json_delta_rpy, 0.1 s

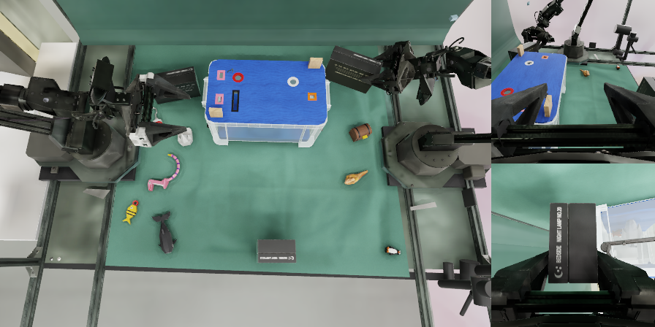R 217 -302 115, 24 75 -61, -93 35 7, 51. L -3 178 289, 2 -100 -7, -100 -2 8, 74. Camera -302 24 873, 30 2 -95, 2 -100 -1

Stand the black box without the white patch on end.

{"right": {"position": {"x": 8.3, "y": 14.1, "z": 14.1}, "rotation": {"roll": 2.6, "pitch": 1.6, "yaw": -2.7}, "grip": 0.11}}
